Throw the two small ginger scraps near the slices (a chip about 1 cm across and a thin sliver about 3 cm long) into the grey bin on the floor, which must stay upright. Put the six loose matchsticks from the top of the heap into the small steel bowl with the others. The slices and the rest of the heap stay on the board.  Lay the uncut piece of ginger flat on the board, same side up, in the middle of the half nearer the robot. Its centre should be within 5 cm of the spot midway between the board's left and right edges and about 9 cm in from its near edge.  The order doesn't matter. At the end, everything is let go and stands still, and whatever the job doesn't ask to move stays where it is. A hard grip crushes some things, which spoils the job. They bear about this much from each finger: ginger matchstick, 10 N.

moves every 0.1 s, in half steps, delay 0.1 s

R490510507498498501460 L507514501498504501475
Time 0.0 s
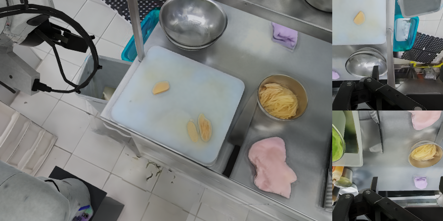C570 R607621260522587544410500544088e527578133 L447619339523587544411500546089e391580198

R478520514496496502460 L513530505495506504475
R460536527492494501460 L526556508493512508476
R444546541490492502468 L537574514492516510493
R445546543490494502484 L539572518492518510500
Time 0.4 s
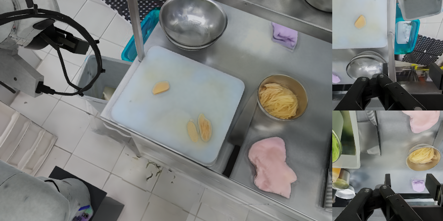C570 R604624261520589542409501541051e528578133 L448624338522588541412500548064e391579200

R443548548493496503491 L540578521490520511500
R442550551494496505500 L540580521491520513500
R437554555492496506500 L541584523489522514500
R452542544494496505500 L531566521492518510500
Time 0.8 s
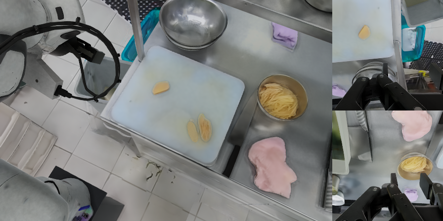C570 R596630265518591538407503537039e530576134 L453634339521591535416499554064e391573206

R450544545494496505500 L531566521492518510500
R447546548494496505500 L532570523492520510500
R436552553492496506500 L537578523490522511500
R448542546494498505500 L529564520492518510500
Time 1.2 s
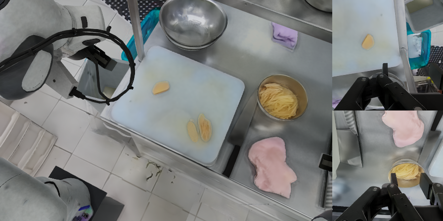C570 R588638271515593534406504533039e534571138 L459646341519594528421497561064e395565217

R446544546494498505500 L531570521492518510500
R445546549494496505500 L533572524490518511500
R438550552492496506500 L538578526491520513500
R448540546494498505500 L531560525492518510500
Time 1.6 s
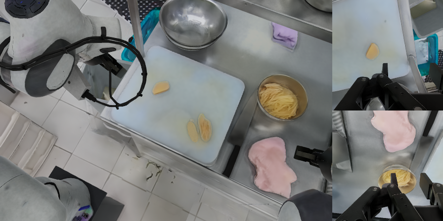C570 R580645276513594530404504529039e537566144 L463657341516596522426497567064e399559227

R447542548492498506500 L533564529492518510500
R443542553492496506500 L536568532490520511500
R434548558490496507500 L539576533488522512500
R446538551492498506500 L533562529491516509500
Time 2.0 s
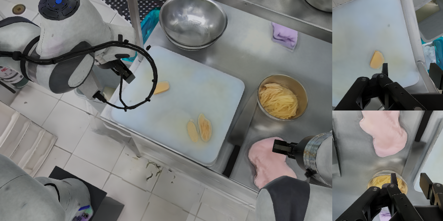C570 R573652281511596526403505525039e540561151 L467667343513598516432497573064e405554239

R445540554492496506500 L538568531491516509500
R442544555493496508500 L542572529489518509500
R433548559491496509500 L546580529489520509500
R444540550493498508500 L540564526490516507500
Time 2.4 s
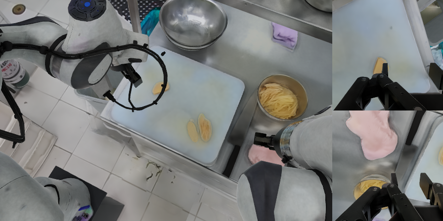C570 R565659286509597522402505521039e543557161 L472678345508599511438496578064e414552252

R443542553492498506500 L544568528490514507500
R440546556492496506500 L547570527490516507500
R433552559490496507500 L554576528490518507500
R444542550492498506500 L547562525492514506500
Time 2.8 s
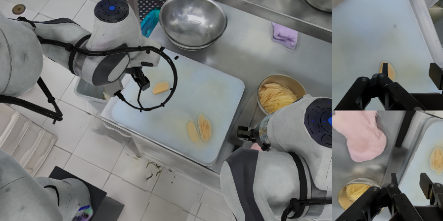C570 R558666291507598517402504517039e545553172 L477688346504600505444498583064e424552263

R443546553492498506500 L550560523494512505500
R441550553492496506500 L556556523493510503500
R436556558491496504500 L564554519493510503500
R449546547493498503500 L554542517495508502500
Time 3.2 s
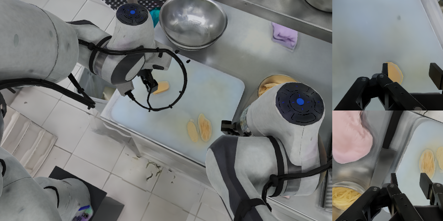C570 R549672296504599513401503513039e547552184 L483696348500600502449499586064e433555272

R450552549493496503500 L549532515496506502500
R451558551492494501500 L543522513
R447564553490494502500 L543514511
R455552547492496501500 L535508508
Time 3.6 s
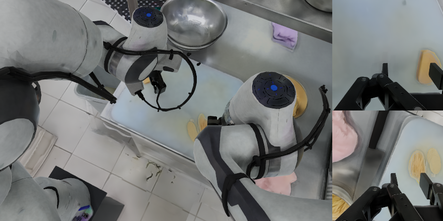C570 R543679300502600509401501510039e549552195 L488701349498600500451499587064e439557277

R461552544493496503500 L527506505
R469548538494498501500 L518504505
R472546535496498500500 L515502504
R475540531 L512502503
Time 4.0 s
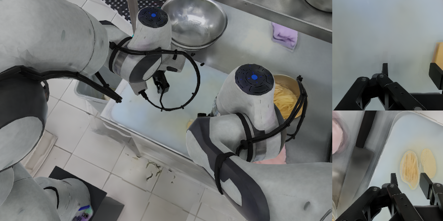C570 R537688305500600503400500506039e552554208 L490702350498600500452499588064e441558278

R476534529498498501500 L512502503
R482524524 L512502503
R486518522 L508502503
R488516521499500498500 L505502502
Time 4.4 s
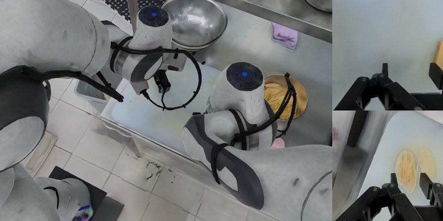C570 R534693307499600501400499504039e553556214 L492702350499600500451500587064e442559279

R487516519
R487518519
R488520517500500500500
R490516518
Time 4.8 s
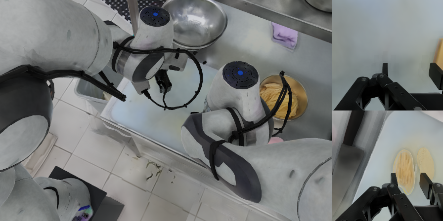C570 R533695308499600500400500503039e553557217 L492702350499600500451500587064e442559279

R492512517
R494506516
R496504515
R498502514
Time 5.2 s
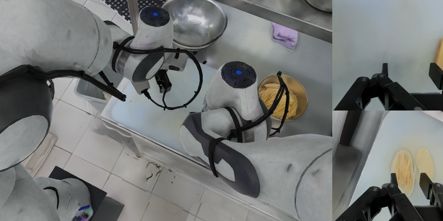C570 R532697308499600499400499503039e554558219 L492702350499600500451500587064e442559279

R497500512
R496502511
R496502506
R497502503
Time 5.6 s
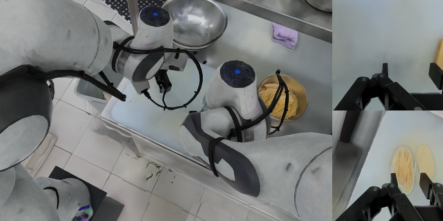C570 R532697309499600500400499503039e554558220 L492702350499600500452500587064e442559279

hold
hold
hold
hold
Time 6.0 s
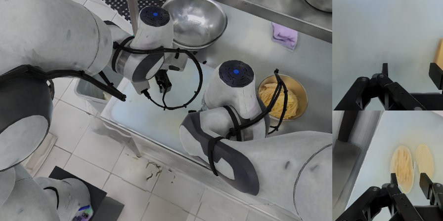C570 R532697310499600500400499504039e554559220 L492702350499600500451500587064e442559279

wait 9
R502508499 L495498504502500495500
R504518500499502498500 L493498508504502489500
R507532501 L487498519511504480500
R507546501500504500500 L481498526516506473500
R506552504 L474498529520506467500
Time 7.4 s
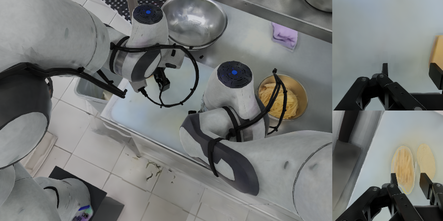C570 R532698310500600500400500504039e554559221 L492702353506600501452502588064e442559280

R506552504 L468496532522508461500
R507544501 L468496532522508466500
R505528502 L472496526520506476500
R503522503 L473496532520506476500
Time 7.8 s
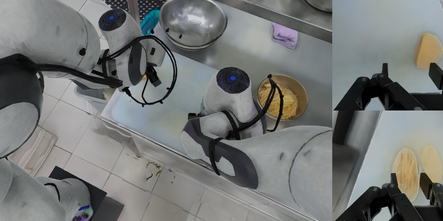C570 R533705310500600500400500505039e555561226 L488702359525596510456503590064e439559281

R503516503 L475502536516504482500
R503514501 L475508542513504485500
R504512500 L482508539507502492500
R504512500 L494518529
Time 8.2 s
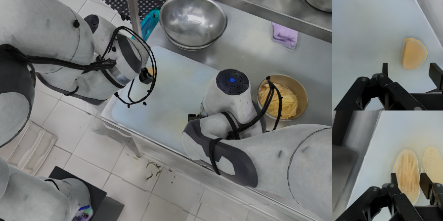C570 R533706310500600500400500505039e556562227 L484702363536592516458500591064e436559283

R504514500 L507528516
R504514498 L513534509
R505514498 L512538508
R505512498 L509536509
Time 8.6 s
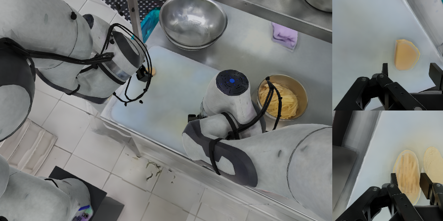C570 R533707310500600500400500505039e556562227 L483702364537591517459500591064e436559284

R505512498 L505534511
R505510498 L505532511
R505510498 L503530512
R505510498 L503528512
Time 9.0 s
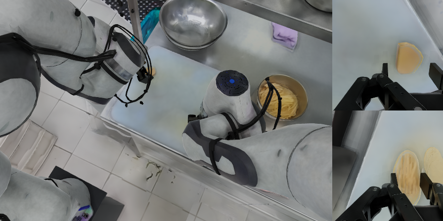C570 R533707310500600500400500505039e556563228 L483705364538591516459501591064e437560286

R505510498 L503526512
R504508498 L502524510
R503508497 L502524510
R503508497 L500524509
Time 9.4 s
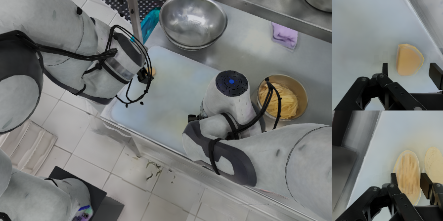C570 R533708310500600500400500505039e555563228 L483706364538591516459501591064e437561287

R503506497 L500524509
R503506497 L500526509
R503504497 L501526511
R503504497 L501526511
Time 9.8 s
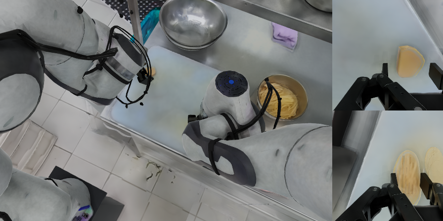C570 R533708310500600500400500505039e555563228 L483707364538591516459501591064e437561288

R503504497 L502526510
R503504497 L502526510
R503504497 L502526510
R503504497 L501524511
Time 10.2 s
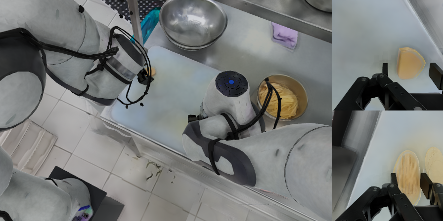C570 R533708310500600500400500505039e555563228 L483707364538591516459501591064e437562289

R503504497 L501524511
R503504497 L501522511
R503504497 L501522511
R503504497 L501520508
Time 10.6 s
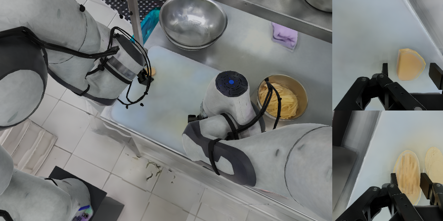C570 R533708310500600500400500505039e555563228 L483708364538591516459501591064e438562290

R503504497 L501520508
R503504497 L501518508
R503504497 L501514506
R503504497 L499514503
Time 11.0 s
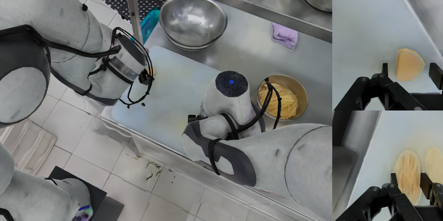C570 R533708310500600500400500505039e555563228 L484709365537591517458500591064e438563291

R503504497 L497514499
R503504497 L497514497
R503504497 L497514497
R503496497 L497502497
R503488497 L497488497
R503490497 L497488497
R503492497 L497488497
R503492497 L497488497
R503492497 L497488497
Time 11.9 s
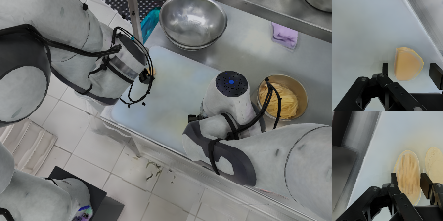C570 R533708310500600500400500505039e555563228 L484709366537591517458500591064e438563291

R503492497 L496490495
R503492497 L496490495
R503492497 L497490493500500500462
R503492497 L500490491499500498462
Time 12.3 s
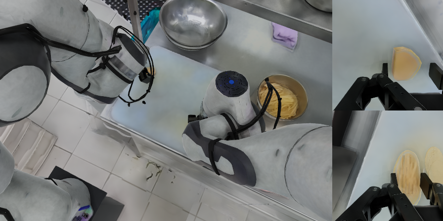C570 R533708310500600500400500505039e555563228 L484709367536592517458500591063e438563291

R503492497 L499492489499500498463
R503492497 L497496488499500498480
R503492497 L499500492499500498484
R503492497 L500500496499500498484
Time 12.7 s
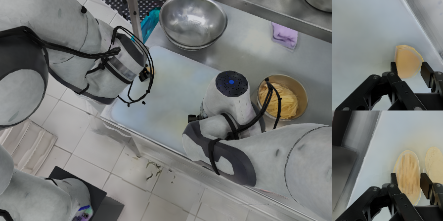C570 R533708310500600500400500505039e555563228 L483708366536592517458500591041e438562290

R503492497 L502498499499500498484
R500494496
R498496496
R495496498
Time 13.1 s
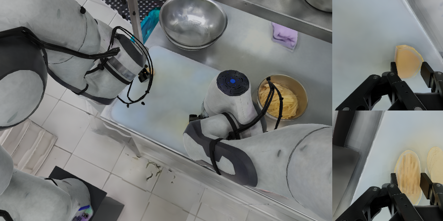C570 R534707310500600500400500506039e555562227 L483708365537592516458500591041e438562289

R495498498
R495498498
R495498498
R496498500
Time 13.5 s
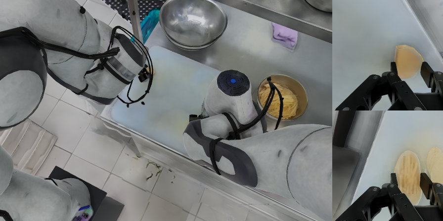C570 R534707310500600500400500506039e555562227 L483707365537592517458500591041e438562289

hold
hold
hold
hold
R500502500500500500474
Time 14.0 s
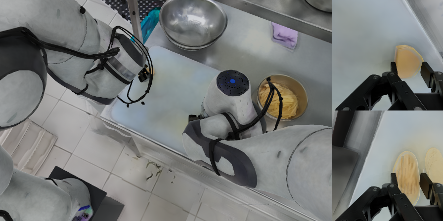C570 R533707310500600500400500505039e555562227 L483707365537592517458500591041e438562289

R500502500500500500474
R500502500500500500474
R500502500500500500490
hold
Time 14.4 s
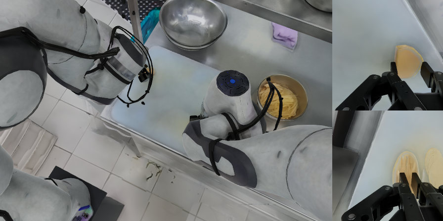C570 R533707309500600500400500505013e555562227 L483707365537592517458500591041e437562289

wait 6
R501486502 L503486501
R501470502 L503474501
R511442506503502501500 L512464477
R522418510504502500500 L518458452
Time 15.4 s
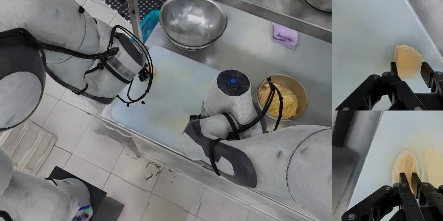C570 R533706310500600500400499506012e555561226 L484706366538591517458500591041e437561288

R526424508 L513468446
R546432514510502498500 L515476427
R561444518514502496500 L515482418
R574454521516502497500 L520488409
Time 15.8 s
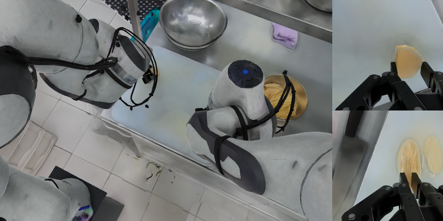C570 R536696312499600503400499506012e555558220 L488701361539591517459500591041e437559283

R585464527521504497500 L520490405
R592472533523504498500 L520492405502496505490
R593478535523504498500 L519494408502496505490
R594484537522504499500 L518496408502496505490
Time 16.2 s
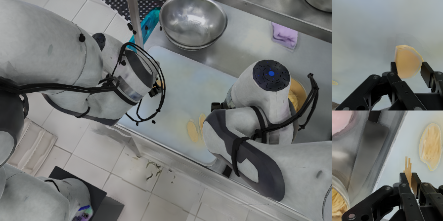C570 R549690317501599513400500508012e556556215 L494700346539591515459502591041e437556275

R592486537519502498500 L517498411502498505490
R592488537517502499500 L516498414505500506490
R591492540515502500500 L514502421505500506490
R592498542515502500500 L513504428505500506490
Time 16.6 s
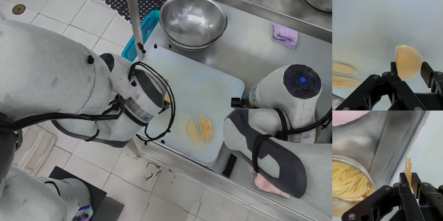C570 R562688321502598522400500509012e558556214 L499700334539591515458503591041e438555270

R591504544513502500500 L511506433504500505490
R590512549511502499500 L504514452504500505490
R591518555509502500500 L497520470504500505490
R587522561509502500500 L499524487502500505490
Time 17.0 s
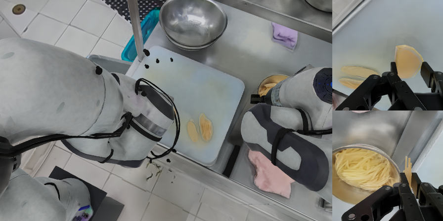C570 R577686324504596529401501510012e562557215 L502701322539591515459502591041e440555267

R565522556507500501500 L498522501503498507490
R557524553505500502500 L496526506501498508490
R551522549505500502500 L493530510500498509490
R550518547505500502500 L493532510500498509490
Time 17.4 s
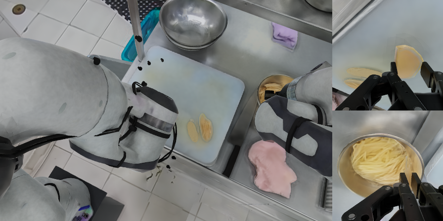C570 R587687329504595531401501511012e566559218 L503702320541590517459501591041e440555267

R547518545505500502500 L491532509498498510490
R541518541 L491528509498498510490
R533518540 L492526506498498510490
R526516537505500502500 L490526507500498509490
